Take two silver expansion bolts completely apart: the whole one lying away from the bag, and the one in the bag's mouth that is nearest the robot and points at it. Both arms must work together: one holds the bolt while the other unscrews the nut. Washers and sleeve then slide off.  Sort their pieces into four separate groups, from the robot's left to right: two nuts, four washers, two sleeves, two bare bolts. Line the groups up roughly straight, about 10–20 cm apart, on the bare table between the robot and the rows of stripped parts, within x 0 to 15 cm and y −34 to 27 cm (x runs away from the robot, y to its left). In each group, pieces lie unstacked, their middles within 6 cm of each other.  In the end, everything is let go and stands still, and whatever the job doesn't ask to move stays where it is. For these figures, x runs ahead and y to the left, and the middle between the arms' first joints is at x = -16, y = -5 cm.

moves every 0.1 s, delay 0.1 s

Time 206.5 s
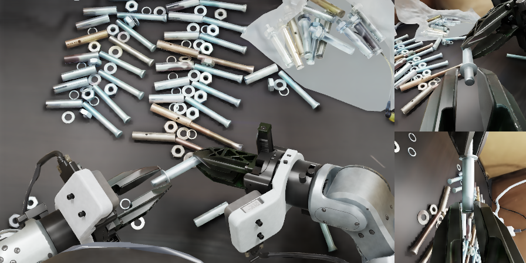C572 R501671300413536533487417554010e549652243 L493668294582521553554499416016e428650232

L501499500500500500494
L501500500500500500494
L498499498500500500504
L496499497
L496498497
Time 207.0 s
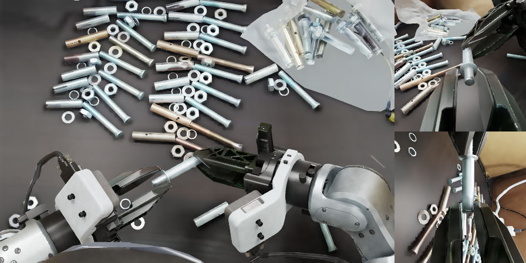C572 R501671300413536533486417554010e549652243 L493668294582521553555499416016e428650231

L497498499
hold
hold
hold
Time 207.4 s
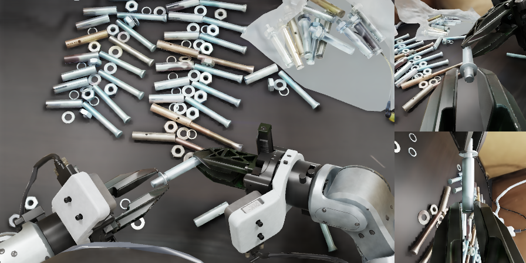C572 R501671300413536533487417554010e549652243 L492668293582521553555500416016e428650231

L499498499
L497497498504501502500
L495497497509502505500
L495497497513503507500
L495497497514504508500
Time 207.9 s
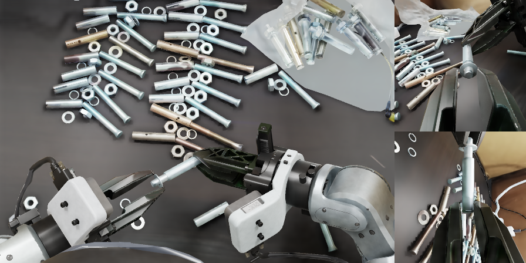C572 R501671300413536533487417554010e549652243 L491668292582521554554505416016e427649230

L495498497514504508500
L494498497514504508500
L496499498510502506500
L498499500505501503500
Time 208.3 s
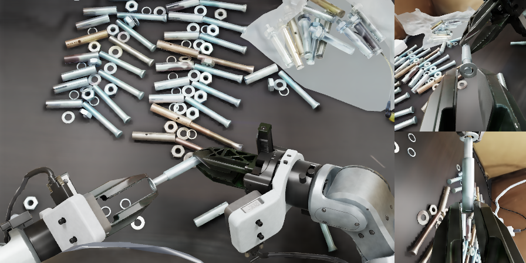C572 R501671300413535533487417554010e549652243 L489667291582520553549523416016e425647229

hold
hold
hold
L493499497495498497500
L487498493489497493500
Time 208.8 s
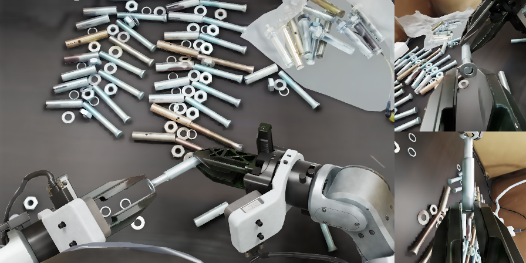C572 R501671300413536533487417554010e549652243 L489667291582521553548525416016e425646229

L485506490485496497500
L486514490485497504500
L487524490485498511500
L487529490485498513500
